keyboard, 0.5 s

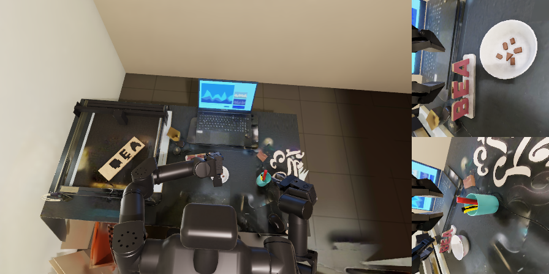R 380 1157 294, -38 75 54, -83 -2 -56, 26. L 59 1228 434, -5 86 50, -99 1 -13, 53. Camera 1363, 2 91 41, 100 -2 0

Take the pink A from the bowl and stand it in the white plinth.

esc
